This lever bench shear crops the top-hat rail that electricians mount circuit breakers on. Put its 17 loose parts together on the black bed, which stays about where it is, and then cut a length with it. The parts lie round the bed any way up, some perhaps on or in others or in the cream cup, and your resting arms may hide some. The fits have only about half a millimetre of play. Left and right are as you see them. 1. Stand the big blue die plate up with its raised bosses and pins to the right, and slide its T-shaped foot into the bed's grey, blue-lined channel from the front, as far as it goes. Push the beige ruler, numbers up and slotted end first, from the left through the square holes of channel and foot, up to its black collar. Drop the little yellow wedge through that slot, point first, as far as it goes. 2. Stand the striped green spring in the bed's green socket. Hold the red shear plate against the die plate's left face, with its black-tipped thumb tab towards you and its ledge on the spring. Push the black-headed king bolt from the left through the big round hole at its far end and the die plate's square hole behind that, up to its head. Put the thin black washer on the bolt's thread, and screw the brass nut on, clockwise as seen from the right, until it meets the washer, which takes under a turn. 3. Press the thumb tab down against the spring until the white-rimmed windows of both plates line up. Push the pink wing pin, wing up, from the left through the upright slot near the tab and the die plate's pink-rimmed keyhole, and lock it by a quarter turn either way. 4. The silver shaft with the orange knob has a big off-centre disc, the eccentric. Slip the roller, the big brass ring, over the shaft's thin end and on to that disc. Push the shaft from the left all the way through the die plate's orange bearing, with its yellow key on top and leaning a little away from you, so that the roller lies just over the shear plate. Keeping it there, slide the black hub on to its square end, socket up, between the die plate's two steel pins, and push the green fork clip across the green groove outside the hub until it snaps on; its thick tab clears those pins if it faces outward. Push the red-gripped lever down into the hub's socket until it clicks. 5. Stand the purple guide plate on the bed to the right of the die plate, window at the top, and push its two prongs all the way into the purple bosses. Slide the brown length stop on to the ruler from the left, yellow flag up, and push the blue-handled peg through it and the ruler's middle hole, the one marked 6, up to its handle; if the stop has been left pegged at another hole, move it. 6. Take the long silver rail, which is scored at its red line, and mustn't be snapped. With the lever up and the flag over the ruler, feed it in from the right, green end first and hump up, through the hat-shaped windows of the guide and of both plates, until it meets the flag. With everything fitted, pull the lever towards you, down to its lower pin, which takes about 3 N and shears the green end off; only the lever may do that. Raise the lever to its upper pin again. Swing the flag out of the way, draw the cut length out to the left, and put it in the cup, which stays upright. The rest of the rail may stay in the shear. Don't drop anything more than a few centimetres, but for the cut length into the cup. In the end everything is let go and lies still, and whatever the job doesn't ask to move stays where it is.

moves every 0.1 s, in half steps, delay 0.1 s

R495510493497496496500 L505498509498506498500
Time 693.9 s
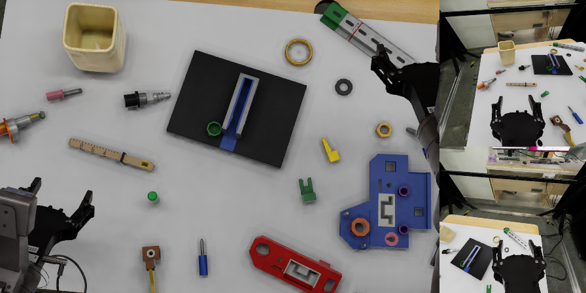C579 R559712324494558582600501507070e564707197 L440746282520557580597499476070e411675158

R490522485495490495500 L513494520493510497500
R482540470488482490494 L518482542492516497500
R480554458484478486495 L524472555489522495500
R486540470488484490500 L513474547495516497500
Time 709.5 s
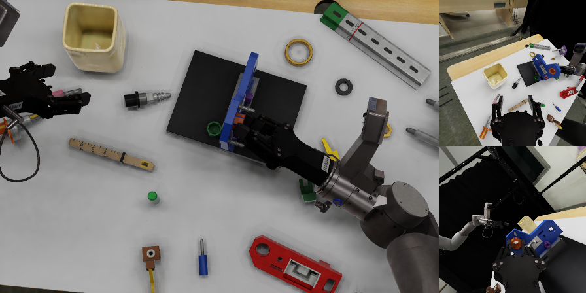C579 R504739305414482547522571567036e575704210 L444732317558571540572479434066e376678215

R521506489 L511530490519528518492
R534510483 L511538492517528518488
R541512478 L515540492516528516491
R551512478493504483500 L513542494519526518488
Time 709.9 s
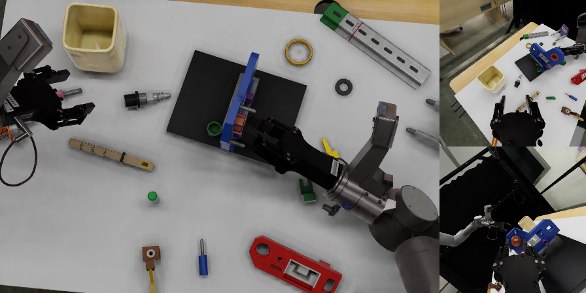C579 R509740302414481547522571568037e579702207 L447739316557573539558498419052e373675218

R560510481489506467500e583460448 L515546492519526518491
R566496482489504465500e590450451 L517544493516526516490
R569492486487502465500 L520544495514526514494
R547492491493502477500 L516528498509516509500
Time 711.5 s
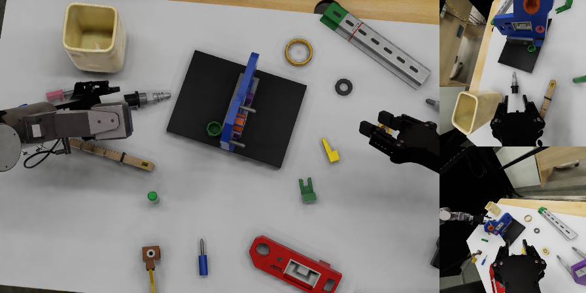C579 R551733304432551553573551545037e613672194 L457761318552576539512538408039e380682227

R525490505496502484500
R519490505498502486500
R517494504496502488500
R512496502497500492500
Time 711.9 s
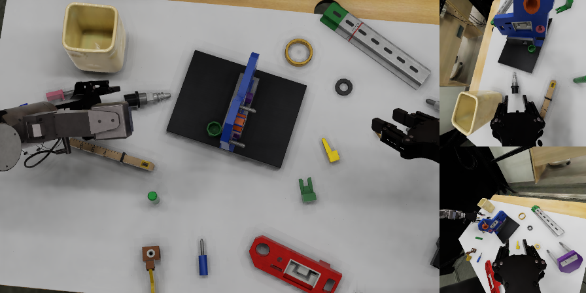C579 R555732304438559552579545542037e614669195 L457761318552576539512538408039e380682227

R515494504496502486500
R517496504493504479500
R513490506495504477500
R507490505498502486500
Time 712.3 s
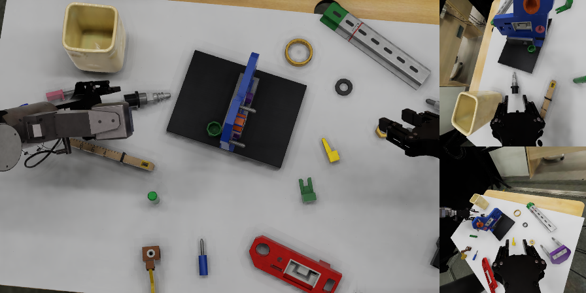C579 R558732305448569550585536538037e615667196 L457761318552576539512538408039e380682227

R501492504
hold
hold
R504502499
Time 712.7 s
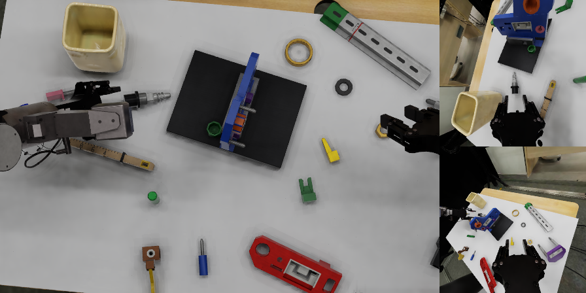C579 R558731305449570550586535538037e615667197 L457761318553576538512538408039e381683228

R504502499
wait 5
L505512505
L510520511
L512520510500498498500
L507510507
L505510505
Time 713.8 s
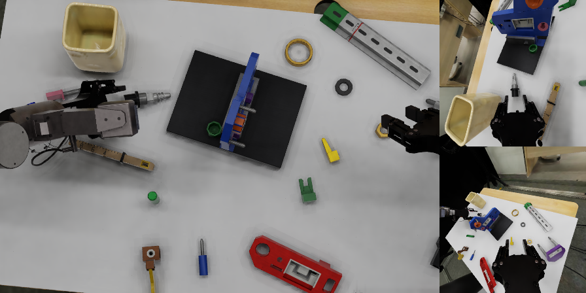C579 R558731305449570550586535538037e615667197 L459765319553576538513538408039e383685229

L505510507
L507510507
L507510507
L507510507
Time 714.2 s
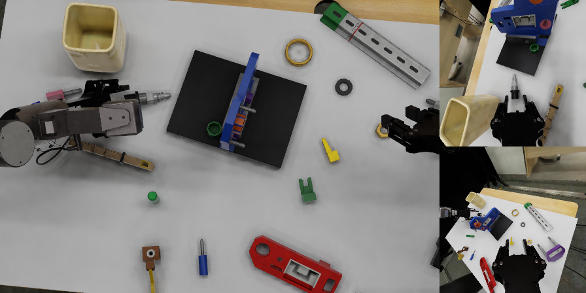C579 R558731305449570550586535538037e615667197 L460767321553576539513538408039e385687230

L507510507
L505504505500500500460
L500504502500500500460
L498502500500500500474
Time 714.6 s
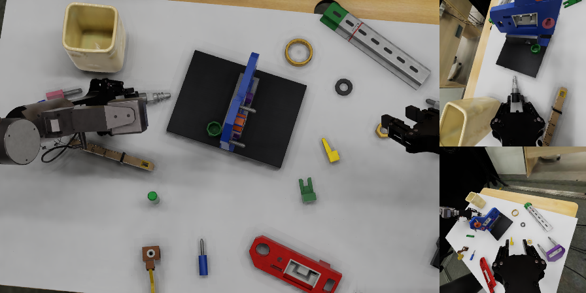C579 R558731305449570550586535538037e615667197 L461768321553575538513538408021e386688230

L498500500500500500479
L498500500500500500479
L498500500500500500479
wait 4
L498492500
L498484500
L502470502
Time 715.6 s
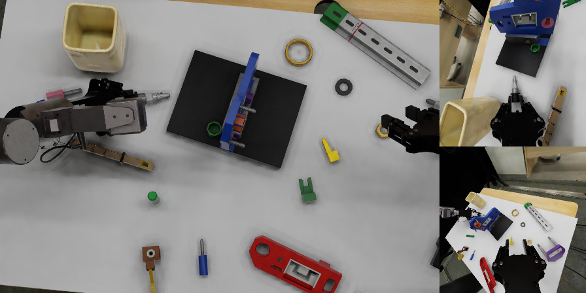C579 R558731305449570550586535538037e615667197 L461767321553576538512538408021e385687230

L502460502
L492468489
L485480480
L482490476500500502490
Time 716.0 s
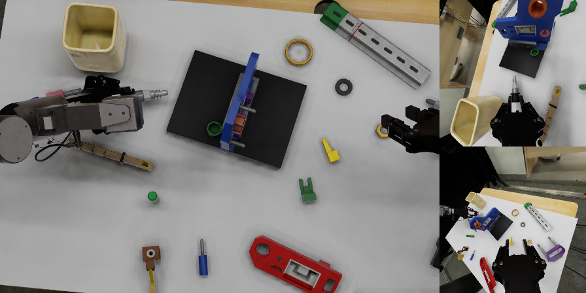C579 R558731305449570550586535538037e615667197 L460761319553576538512538408021e382684229

L485490482
L490492487
L495500493
L500508498
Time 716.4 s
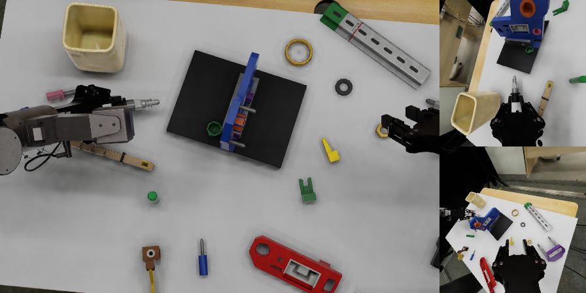C579 R558731305449570550586535538037e615667197 L457761316553576538512538408021e380682227

L500512498
L500514498
L501514496
L502508498
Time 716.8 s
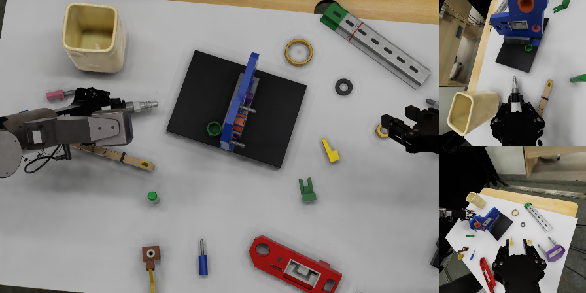C579 R558731305449570550586535538037e615667197 L457763316553576538512538408021e380682226

hold
hold
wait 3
L500506500
L500510500500502502490
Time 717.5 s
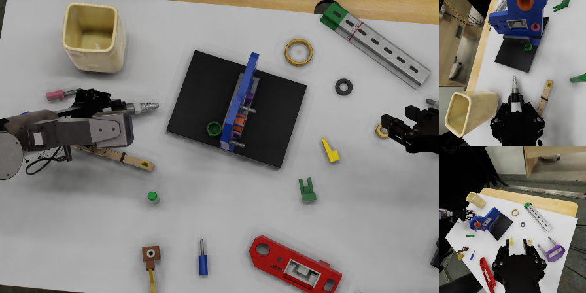C579 R558731305449570550586535538037e615667197 L457764316553576538512538408021e380683226

L500512498
L502510500
L500512500
L500510502500502500490
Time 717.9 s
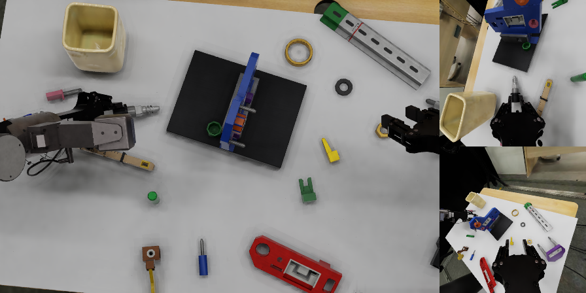C579 R558731305449570550586535538037e615667197 L457766315552576538511538408021e381684226

L500510502
L500512502
L500510500
L498506500
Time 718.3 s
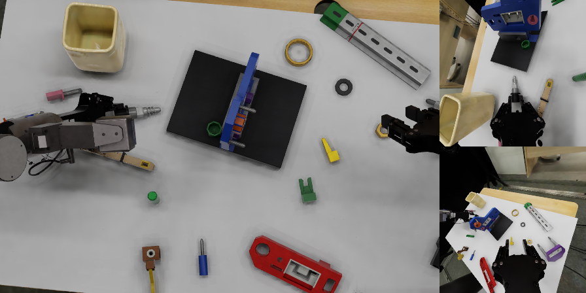C579 R558731305449570550586535538037e615667197 L458768316553576538510538408021e382684227

L500500500
hold
hold
hold
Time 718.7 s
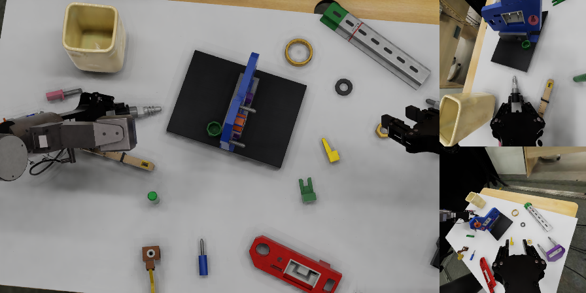C579 R558731305449570550586535538037e615667197 L458768316553576538510538408021e382685227

hold
L500502500500500500514
L500502500500500500511
L500500500500500500509
hold
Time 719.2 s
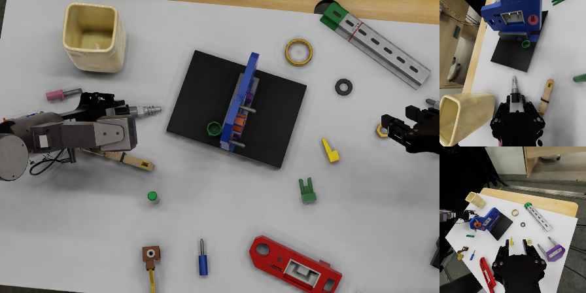C579 R558731305449570550586535538037e615667197 L458768316553576538510538408030e382684227

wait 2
L493492495
L489484492
L480474489
L476466485
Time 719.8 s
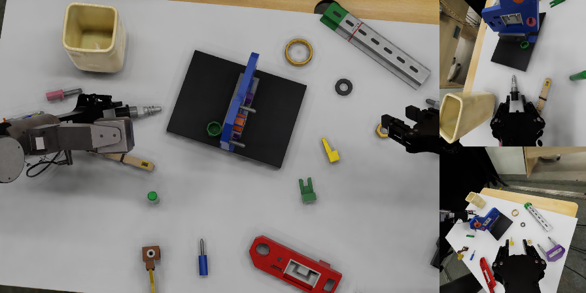C579 R558731305449570550586535538037e615667197 L456765314553576537510538408031e380682226

L475470481493508507500
L479474479484518516500
L481472482481522521500
L481474480481522521500
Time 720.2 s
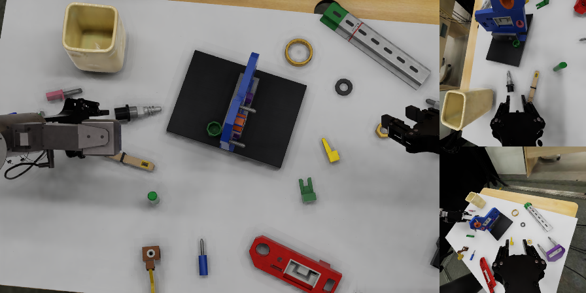C579 R558731305449570550586535538037e615667197 L451761308548585523497528404031e376677228

L482480476483522521500
L484486476482520519500
L494490487490512512500
L497498492490512512500
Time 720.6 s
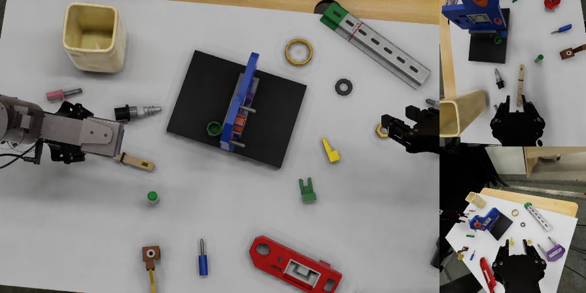C579 R558731305449570550586535538037e615667197 L448758303539592506481515403031e377675235

L497506482482518517500
L501502494490512512500
L505504503497504505500
L502512500496504503500e503492520
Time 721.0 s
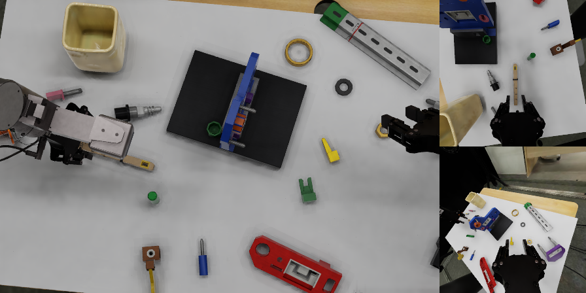C579 R558731305449570550586535538037e615667197 L448759301531595496472505404031e379676240

L504514499e503490522
L500512502499504504500
L500512500497504505500
L506510499
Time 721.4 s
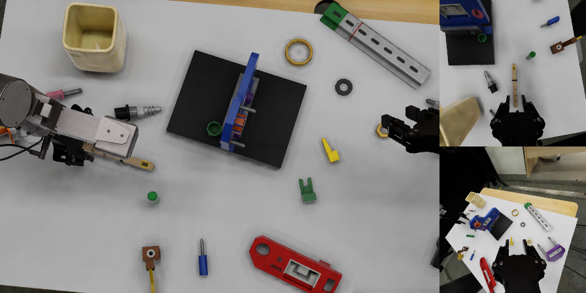C579 R558731305449570550586535538037e615667197 L448762300529596492470501405031e380675242

L502506500
Le497490508
Le497490508
L496500503
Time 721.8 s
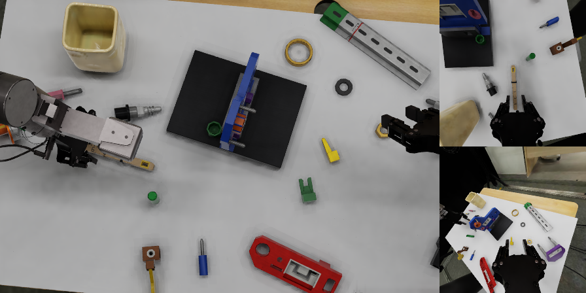C579 R558731305449570550586535538037e615667197 L449763300528596492469501405031e381675244

hold
hold
L500512502
L502524502500498502500
L506526499
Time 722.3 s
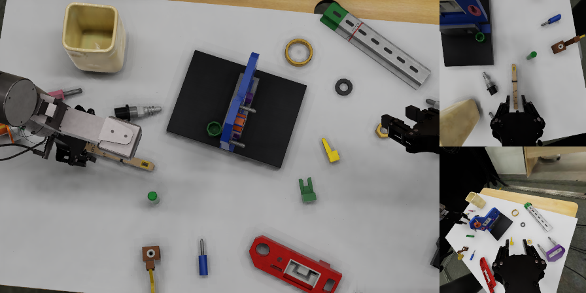C579 R558731305449570550586535538037e615667197 L449765301528596493470501405031e381675244

L506516497
L504512497
L506514497e502494512
L506516497e502492512
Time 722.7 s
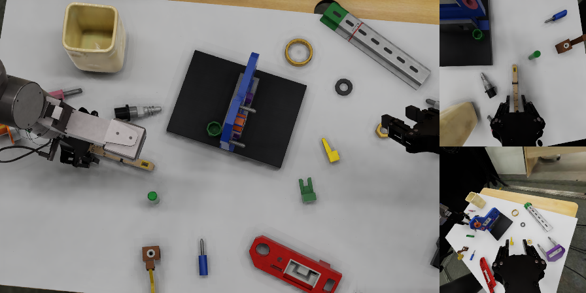C579 R558731305449570550586535538037e615667197 L450768300528596492470501405031e382676245

L500514500
L502514500
L508512497
L506508497500500500468
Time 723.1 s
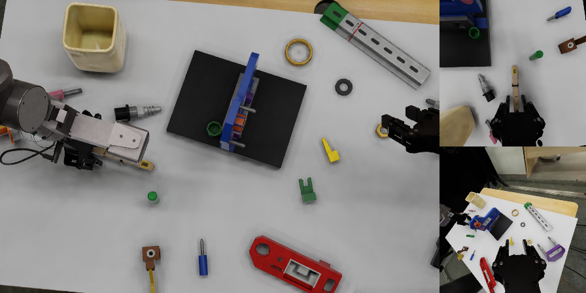C579 R558731305449570550586535538037e615667197 L450771300528596492470501405031e383676246

L502504498500500500468
L502502498500500500481
L502500500500500500489
L500500500500500500488
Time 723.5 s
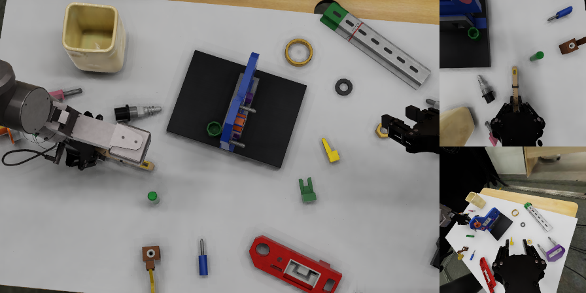C579 R558731305449570550586535538037e615667197 L450771300528596493470501405012e383676246

L500502500500500500488
L502502500
L502500500
L500500500
L500502500
L500490498
L500480498
L502460502
L505442507
L521452533
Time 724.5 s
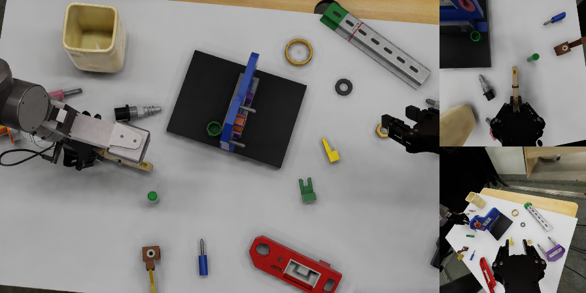C579 R558731305449570550586535538037e615667197 L450764300527596492470500404012e383675247

L534470554
L539480561502502502490e536496555
L543494559e543496559
L547506558
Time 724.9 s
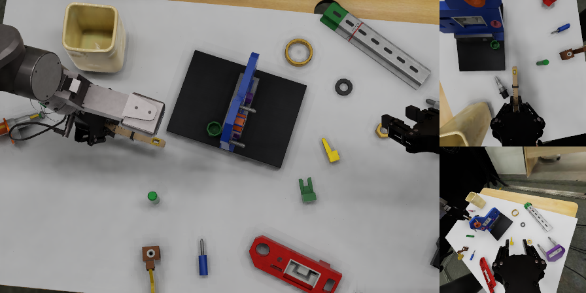C579 R558731305449570550586535538037e615667197 L457760310526596492470501405012e388674255

L550512555
L533508536
L536508525
L540512523e539492535
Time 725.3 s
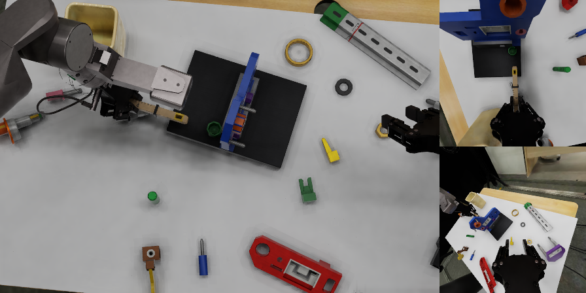C579 R558731305449570550586535538037e615667197 L465763319526596493470501405012e397676263

L544510522e540488537
L529508522
L520504513500502502490
L519502503
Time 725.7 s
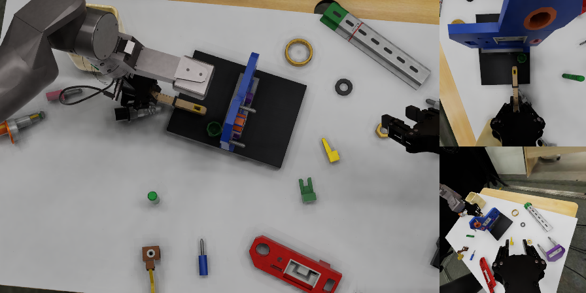C579 R558731305449570550586535538037e615667197 L472764322526596492469501405012e403675267

L520500497
L521500495
L518500497e508488513
L518500497e506484513
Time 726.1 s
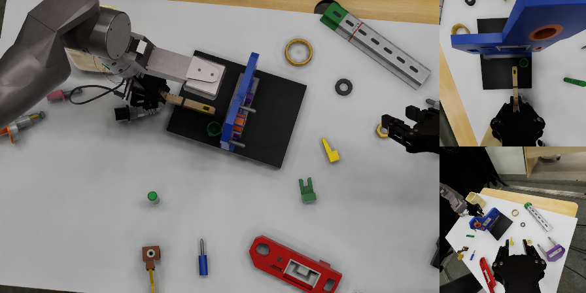C579 R558731305449570550586535538037e615667197 L476765321526596492469500405012e405675269

L512500500
L516500498
L514500498
L508500499
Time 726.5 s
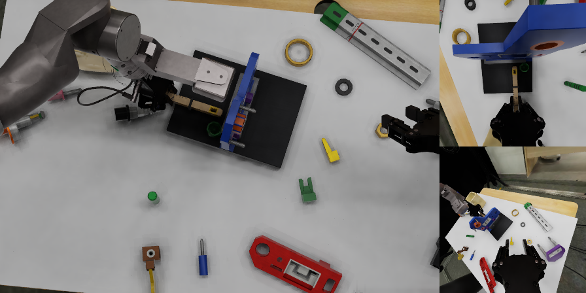C579 R558731305449570550586535538037e615667197 L478765321525596492469501405012e407674270

hold
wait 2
L506498499
L508496497500502502490
L510496497
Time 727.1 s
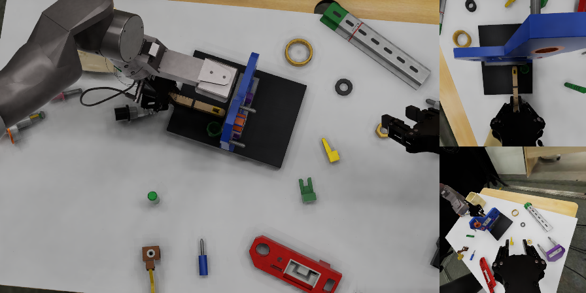C579 R558731305449570550586535538037e615667197 L479764321525597492469501405012e407674270

L510498497
L510500497
L509500495e501488508
L511500494e501488510
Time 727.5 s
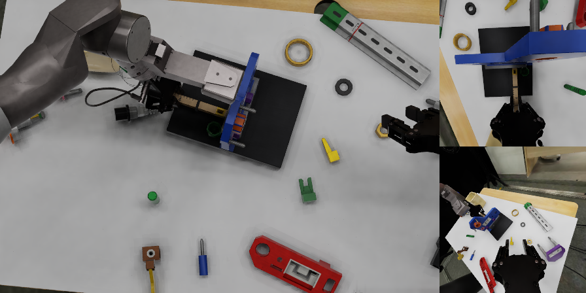C579 R558731305449570550586535538037e615667197 L481764320525596492469500405012e408673271

L512498496
L510498497
L511500494
L513500494
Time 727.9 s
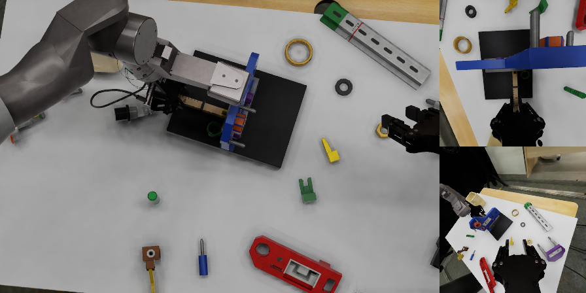C579 R558731305449570550586535538037e615667197 L482764320524597492468500405012e409672272

L511500494
L509500495
L513500494e503492508
L511500494e503490508
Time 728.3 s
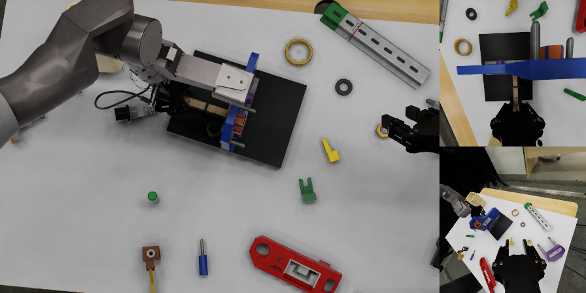C579 R558731305449570550586535538037e615667197 L485764319525597492469500405012e410672273

L508498497
L511498494
L511500494
L511500494
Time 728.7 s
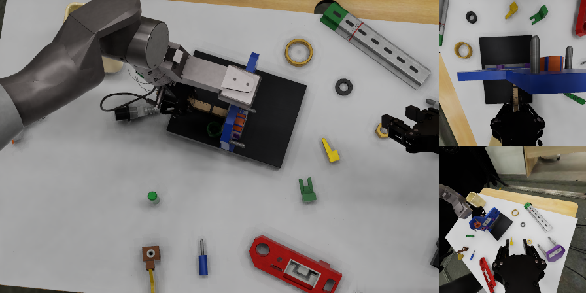C579 R558731305449570550586535538037e615667197 L486764319524597492468501405012e411671274

L513500494
L511500494
L511500494
L513500494
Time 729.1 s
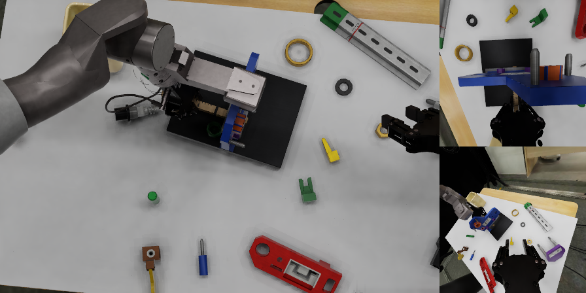C579 R558731305449570550586535538037e615667197 L488764318524597492468501405012e412672274

L511500494
L511500494
L513500494
L513500494e505492505
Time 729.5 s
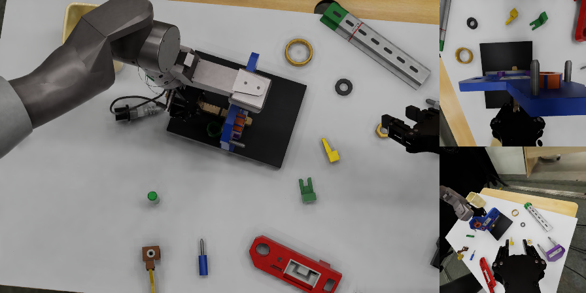C579 R558731305449570550586535538037e615667197 L490764318524597492468501405012e413672274

L511500494e503492506
L505500495
L507500495
L507500495
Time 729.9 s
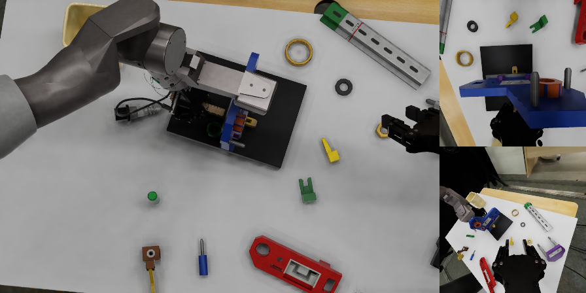C579 R558731305449570550586535538037e615667197 L491764317524597493468501405012e414671275

L505498495
L500500500
hold
hold
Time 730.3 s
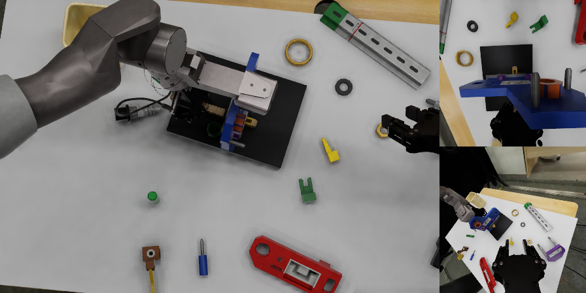C579 R558731305449570550586535538037e615667197 L491764317524597493468501405012e414671275

hold
hold
R498502498493498493500 L500500498500500500514
R498504498488498488500 L500500498500500500511
R484506502485498482500 L498488500500500500508
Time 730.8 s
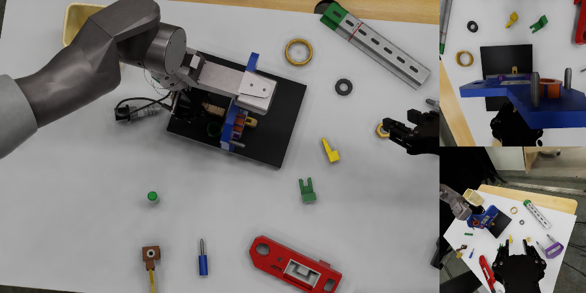C579 R559732304453575546587532537037e614669200 L491764317525597492468501405021e414671275

R475516497480496477500 L494478503
R459520496478494477500 L491464505
R455526496478496477500 L489456506500498500500
R449536495481494479500e479516580 L485454506499482492500
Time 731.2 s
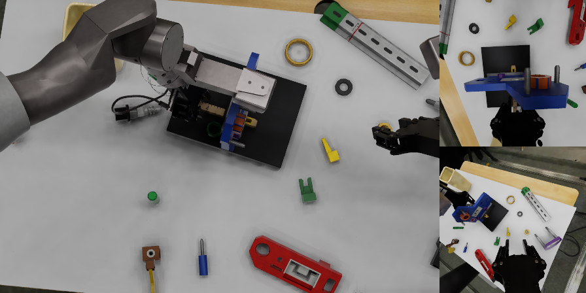C579 R555739302469590530592521533037e610676210 L490759317524597492468500405021e410669274

R450544493478494477500e493486592 L481458507498468486500
R463550493478494473500 L468464505496464484500
R463552497480494473500 L465464499493464483500
R465554497478494475500 L456464500495464482500
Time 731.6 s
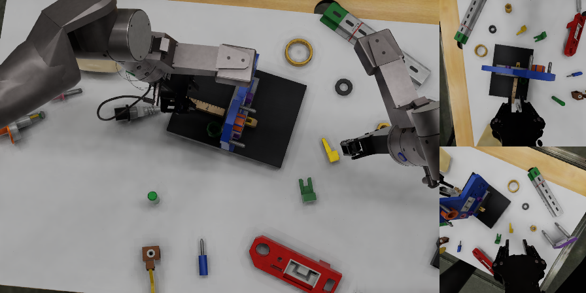C579 R547750299486598514594509533037e604678227 L485750318536593496492499400021e400669269

R471556496476494475500e452496590 L449464499496464484500
R484552502483496480500 L441466498496464484500
R493548507490496487500 L439466497496464484500
R496528503495498493500 L433470496496464484500
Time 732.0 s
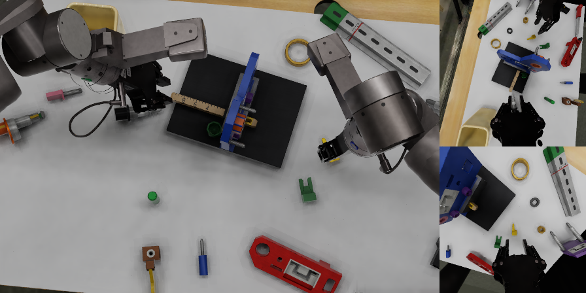C579 R544762298499600501594500535037e597678240 L474743318547588504518494402021e387669258

R496508501e503478522 L433470496496464484500
R496498503e511468523 L431472496494462485500
R505496505 L433474496494464487500
R503498504 L433478496496464486500
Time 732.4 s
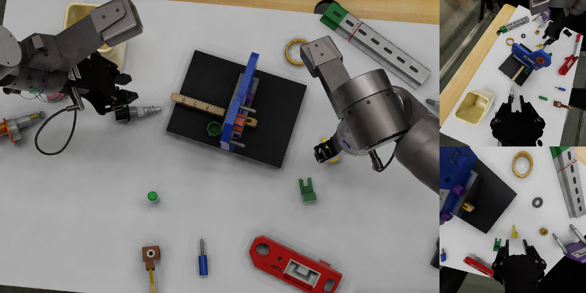C579 R543763298501600500593499535037e596676243 L462737317555582514542487410021e376666245

L441480496496466486500
Re509470519 L459490496497480492500
Re511462523 L467492497497482494500
R507496505 L469490498497478492500
